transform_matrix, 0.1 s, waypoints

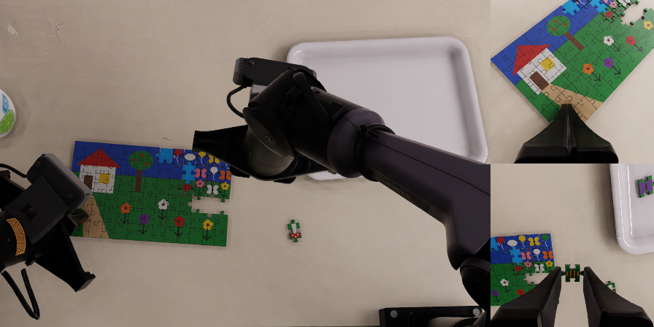R 214 -82 63, 2 1 -100, -11 -99 -1, 23. L 150 136 15, 33 -41 -85, -74 -67 3, 0. Camera -6 4 836, 28 -9 -96, 2 -100 9
right matrix: 0.993 -0.114 0.024 0.214 -0.114 -0.993 0.010 -0.082 0.022 -0.013 -1.000 0.063; gripper: 0.023
left matrix: 0.585 -0.739 0.334 0.150 -0.617 -0.673 -0.408 0.136 0.526 0.033 -0.850 0.015; gripper: 0.000

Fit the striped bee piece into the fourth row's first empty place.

right matrix: 0.993 -0.121 0.001 0.187 -0.121 -0.993 0.005 -0.028 0.001 -0.005 -1.000 0.058; gripper: 0.017
left matrix: 0.590 -0.741 0.320 0.146 -0.631 -0.671 -0.390 0.141 0.504 0.029 -0.864 0.011
